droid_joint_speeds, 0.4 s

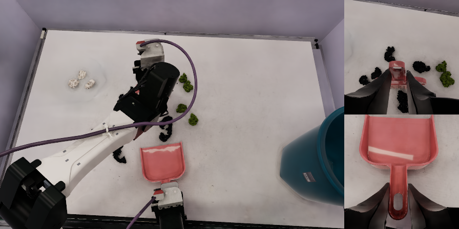R joints 85 97 50 -20 54 61, 148 14 62, 83 16 -53, 20 -98 1, 25. L joints -37 114 87 -5 -43 -23, 496 83 163, 90 20 -39, 21 -98 -1, 21. Camera 147 2 763, 34 1 -94, 4 -100 1

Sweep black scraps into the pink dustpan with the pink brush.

[0.00, 0.00, 0.00, 0.00, 0.00, 0.00, 1.00, -0.16, -0.18, -0.23, -0.05, -0.12, -0.12, 1.00]
